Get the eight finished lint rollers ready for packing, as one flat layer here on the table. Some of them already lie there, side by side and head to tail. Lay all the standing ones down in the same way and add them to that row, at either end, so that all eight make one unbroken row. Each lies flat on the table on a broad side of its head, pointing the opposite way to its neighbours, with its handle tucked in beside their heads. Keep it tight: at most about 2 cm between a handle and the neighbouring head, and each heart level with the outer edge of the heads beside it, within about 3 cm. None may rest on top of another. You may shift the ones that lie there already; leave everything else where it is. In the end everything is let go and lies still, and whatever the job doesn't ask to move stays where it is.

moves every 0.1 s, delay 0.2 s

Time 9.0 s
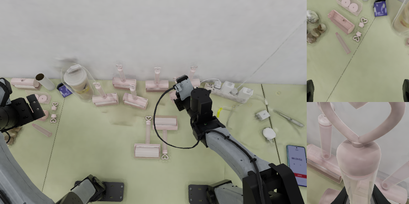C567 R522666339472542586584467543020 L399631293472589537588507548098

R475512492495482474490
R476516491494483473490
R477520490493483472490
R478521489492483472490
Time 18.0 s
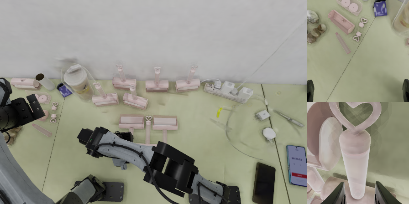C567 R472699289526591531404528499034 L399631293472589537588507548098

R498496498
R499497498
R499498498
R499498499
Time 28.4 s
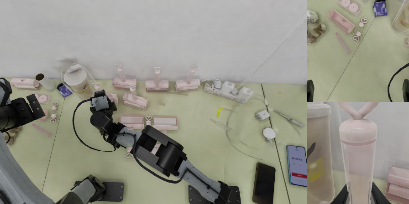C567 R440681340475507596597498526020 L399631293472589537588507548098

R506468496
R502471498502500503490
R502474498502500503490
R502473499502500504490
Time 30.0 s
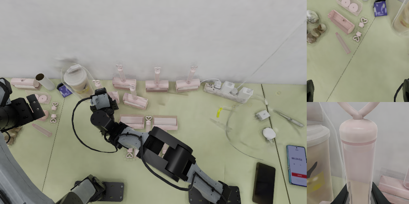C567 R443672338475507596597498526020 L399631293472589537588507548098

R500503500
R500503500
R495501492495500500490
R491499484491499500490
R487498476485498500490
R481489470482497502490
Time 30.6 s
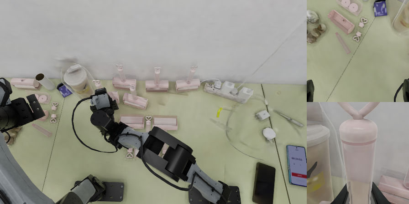C567 R443673338475509596597497526020 L399631293472589537588507548098

R480484471479498503490
R482485476477498503490
R489495480474499501490
R496505481471499499490
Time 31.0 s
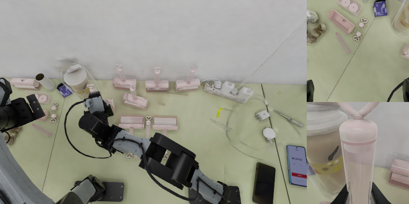C567 R437673330471524593596502529020 L399631293472589537588507548098

R501512478469500497490
R505512476468500496490
R508511474467500496490
R511512472467501496490
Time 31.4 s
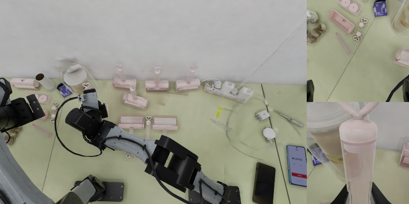C567 R433673326470545584595511529020 L399631293472589537588507548098

R515515470467501495490
R517518468467502494490
R522522468466503492490
R525525468466503491490
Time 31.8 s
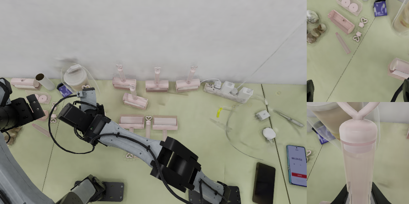C567 R433673319468566567595519526020 L399631293472589537588507548098

R528532467466503489490
R531539465465503487490
R532541463465504486490
R532539463465504487490
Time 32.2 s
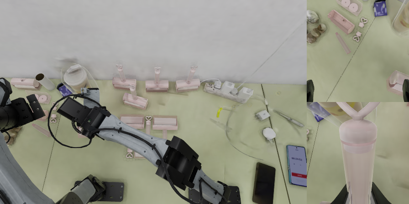C567 R437675311470585544595524518020 L399631293472589537588507548098

R531535465467504487490
R529530468470504488490
R526526471474504489490
R521521476481503491490
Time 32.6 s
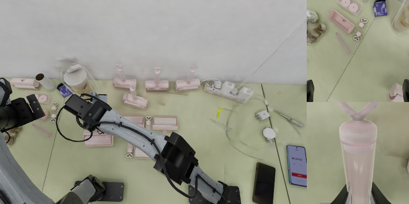C567 R443682304476595522597522510020 L399631293472589537588507548098

R518519479484502491490
R516519483486502492490
R517521484487502491490
R517521486487503492490
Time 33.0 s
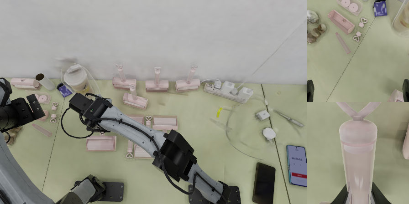C567 R446685299480598508598520506020 L399631293472589537588507548098

R517520487488503492490
R518521486488502491490
R519523485488502490490
R519523486489502490490
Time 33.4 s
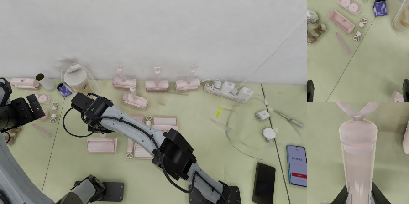C567 R447686297480598503598520504020 L399631293472589537588507548098

R518521487490502490490
R517519489491502491490
R516518490492502491490
R516517490492502491490
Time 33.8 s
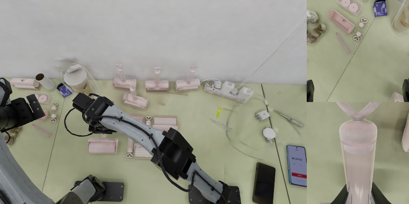C567 R447688296481598500598519503020 L399631293472589537588507548098

R516517490493502491490
R514514491494501492490
R511508493496501494490
R507502496497500497490
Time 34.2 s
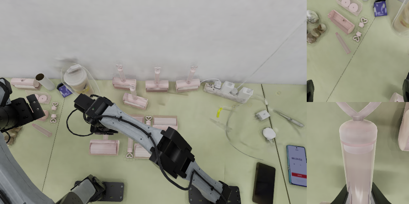C567 R450692295485599496599515501020 L399631293472589537588507548098

R504500498
hold
hold
hold
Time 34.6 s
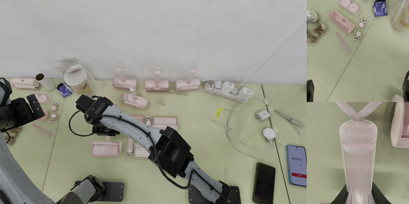C567 R451692294488599493599512500020 L399631293472589537588507548098

hold
R499505500
R499510501
R500517501
R499520503
R500521503
R500519505
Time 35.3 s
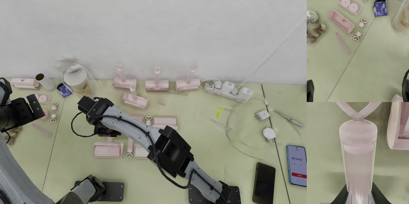C567 R453696293490599492599510500020 L399631293472589537588507548098

R500516505501499503490
R498510505502499504490
R497505505502499504490
R497502504502499503490
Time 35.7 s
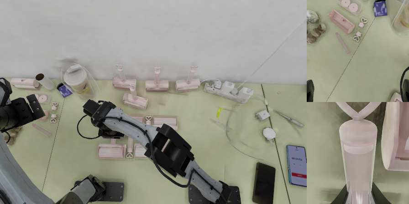C567 R455703293491599490600509499020 L399631293472589537588507548098

R496498504502498503490
R497498503503498502490
R498498503503498502514
R499498503502499502514
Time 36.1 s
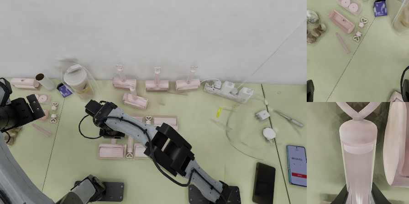C567 R455705293489599490599511499020 L399631293472589537588507548098

R499497503502499501513
R498495503503499502500
R497494504503499502500
R498494504503499501500
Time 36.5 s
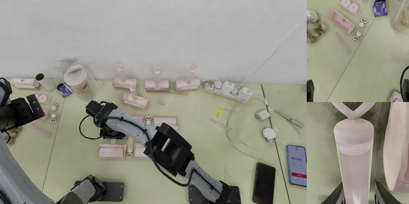C567 R455706293489599489599511499033 L399631293472589537588507548098

R499488503502500501511
R500484503502500501511
R501474504501500501506
R502465505
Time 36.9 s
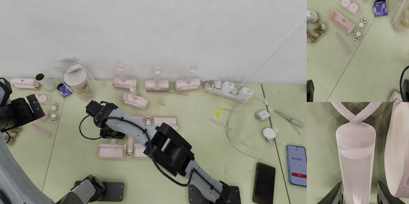C567 R455706293489599491599511500044 L399631293472589537588507548098

R505452505508501501500
R509443503514502500500
R512448507520503499500
R515461511524504497500
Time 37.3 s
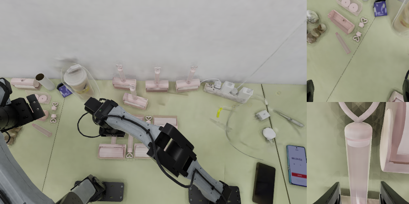C567 R455699295488599494599512501044 L399631293472589537588507548098

R516482514525505494505
R514494520527506494505
R512498526529506495509
R510494530531506497506
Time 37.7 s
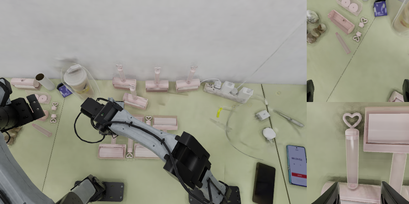C567 R460686298491598516600509502047 L399631293472589537588507548098

R507489532532506499509
R505487533533506500506
R504487532533507500500
R504487532534507500500
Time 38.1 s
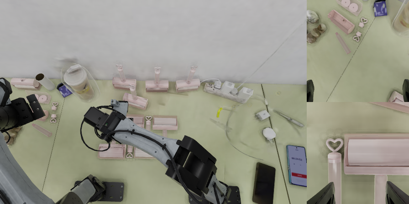C567 R466688304499592540600501500058 L399631293472589537588507548098

R504487530534507500500
R504485530534507500500
R503482529534506500500
R502480527534506500500
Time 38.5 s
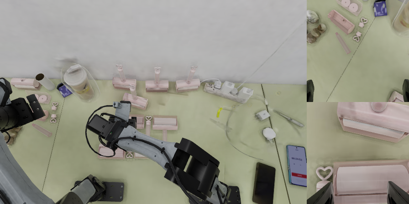C567 R470689311506577563600496496059 L399631293472589537588507548098

R500481520526505501500
R500482517525506501500
R500484515524506501500
R502490512522506499500
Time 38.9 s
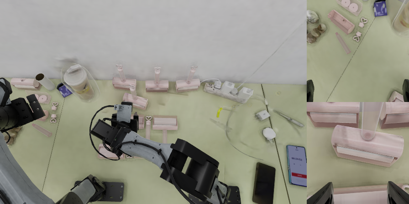C567 R472687317510558581599495491059 L399631293472589537588507548098

R503493509523507498500
R503495509524508497500
R503499506520508497500
R504499504520509496500
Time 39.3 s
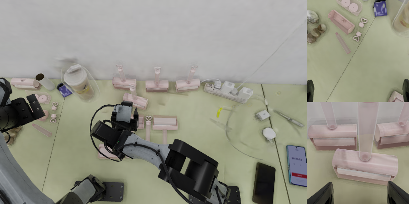C567 R473682321514541590599497486059 L399631293472589537588507548098

R504495502521510497500
R504497500517508498500
R502500498511506499500
R501500498506504500500
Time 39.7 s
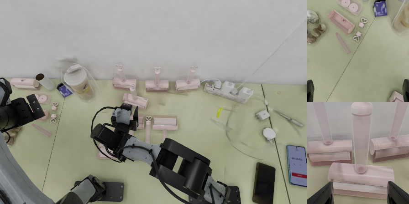C567 R474681322521523595598496479059 L399631293472589537588507548098

R500501498504503500500
R499504498503502500500
R498504498
R498505498
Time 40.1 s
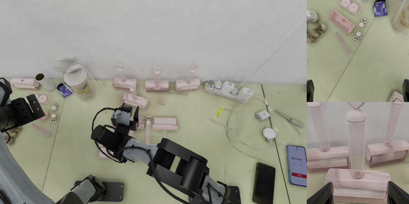C567 R475680322525517595597496475059 L399631293472589537588507548098

R499504499
hold
hold
hold
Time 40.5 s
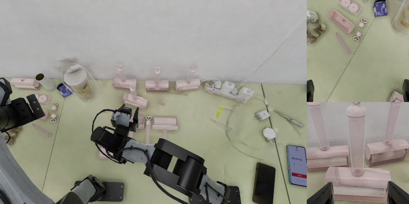C567 R475681322526516595597496475059 L399631293472589537588507548098

hold
hold
R501501507
R502502514
R503504522
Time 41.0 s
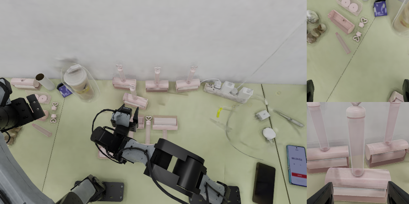C567 R475681322526516595597497475059 L399631293472589537588507548098

R504506528
R504506531499498501500
R502504531499497502500
R498502527499496503500
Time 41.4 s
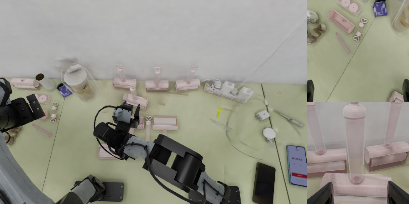C567 R477682327528515595596495473059 L399631293472589537588507548098

R496500524500496503500
R494500518500496503500
R495500515500496502500
R495500510499496502500
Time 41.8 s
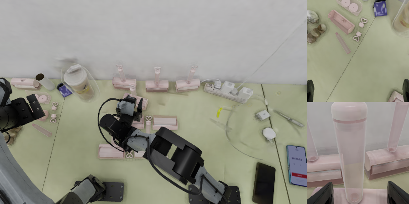C567 R479684335528515595596496472059 L399631293472589537588507548098

R495499509499496502500
R495499507500497502489
R495499506500497502489
R496499505500497502493
